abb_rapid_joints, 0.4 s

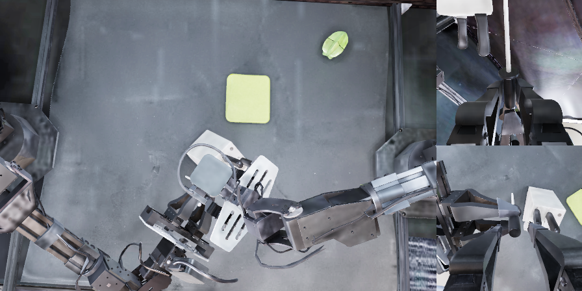R joints 23 4 -2 -30 67 59, -93 -7 239, 28 50 -82, 88 -48 0, 30. L joints -38 30 7 90 97 -90, -89 10 211, 84 -54 9, 39 70 59, 15. Camera -164 -12 973, 20 1 -98, 6 -100 1
T_ROB_R: MoveAbsJ [22.5,4.3,-2.0,-30.2,66.6,59.1], vmax, fine, tool0;
T_ROB_R: g_MoveTo 29.7;
T_ROB_L: MoveAbsJ [-38.2,30.1,6.6,90.0,97.1,-90.1], vmax, fine, tool0;
T_ROB_L: g_MoveTo 14.6;

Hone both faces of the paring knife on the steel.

T_ROB_R: MoveAbsJ [23.0,-4.9,8.0,-30.0,65.6,63.1], vmax, fine, tool0;
T_ROB_R: g_MoveTo 30.4;
T_ROB_L: MoveAbsJ [-38.2,30.1,6.5,90.0,97.2,-90.1], vmax, fine, tool0;
T_ROB_L: g_MoveTo 0.0;
